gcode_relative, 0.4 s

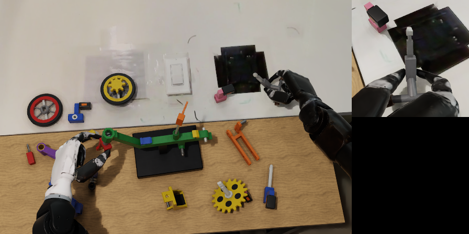R 607 -286 38, 33 61 -72, 87 -48 -1, 13, tips 14 92 167, 13 124 187, 6 91 124, -8 97 116, -31 110 118. L 453 146 155, 39 -81 -43, 91 41 6, 31, tips -12 95 163, -12 149 170, -3 110 116, 11 112 111, 35 114 109. Camera 139 15 1118, 35 -4 -94, -12 -99 0

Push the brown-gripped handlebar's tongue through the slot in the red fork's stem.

T1 G91 G1 X0.0 Y0.0 Z0.0 A0.0 B0.0 C0.0 S0.0
T2 G91 G1 X0.1 Y-0.4 Z0.1 A-0.4 B0.1 C0.1 S0.0
